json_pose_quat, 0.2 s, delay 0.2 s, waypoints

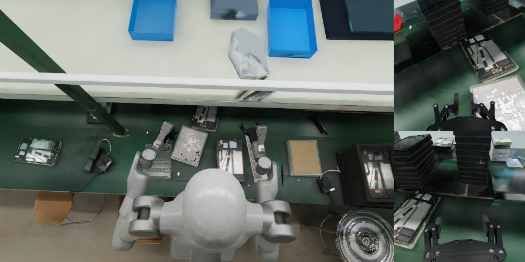R 459 -217 198, 95 15 -29, 16 -99 1, 71. L 419 202 192, 78 -31 -54, -43 -89 -12, 16. Camera 61 46 1282, 30 2 -95, 4 -100 -1
{"right": {"position": [0.459, -0.217, 0.198], "rotation": [0.042, -0.801, -0.066, -0.594], "gripper": 0.071}, "left": {"position": [0.419, 0.202, 0.192], "rotation": [0.055, 0.849, -0.222, 0.477], "gripper": 0.016}}

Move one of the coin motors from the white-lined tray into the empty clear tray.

{"left": {"position": [0.388, 0.196, 0.179], "rotation": [0.051, 0.868, -0.322, 0.373]}}
